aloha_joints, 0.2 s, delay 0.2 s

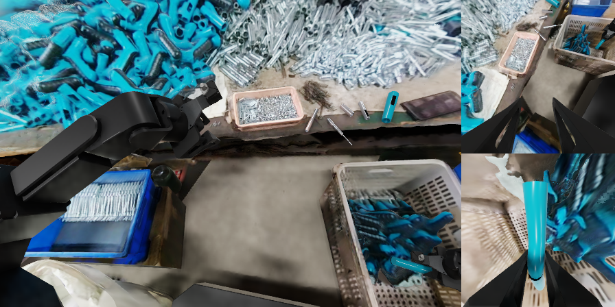R joints -56 65 80 -66 -20 68 17, 354 -492 337, -5 9 -99, 99 -15 -6, 26. L joints 107 -49 -85 96 95 -7 -67, 499 161 772, 46 -43 -77, -81 -57 -17, 51. Camera 243 41 1149, 48 15 -86, 17 -98 -8
[1.866, -0.852, -1.488, 1.679, 1.664, -0.130, -1.171, 0.51, -0.986, 1.139, 1.393, -1.152, -0.342, 1.185, 0.300, 0.26]

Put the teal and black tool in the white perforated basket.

[1.866, -0.852, -1.489, 1.679, 1.664, -0.130, -1.171, 0.52, -0.875, 1.142, 1.432, -1.185, -0.192, 1.041, 0.195, 0.00]
